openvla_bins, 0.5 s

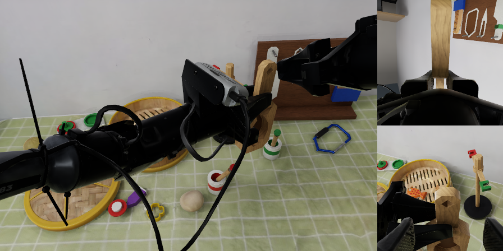R 143 -76 335, -44 -13 89, 88 -27 39, 51. L 109 -45 417, 88 -35 34, -48 -52 71, 19. Camera 539, -7 -71 -70

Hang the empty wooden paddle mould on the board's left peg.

127 128 130 127 128 128 127 128 128 128 128 128 128 18
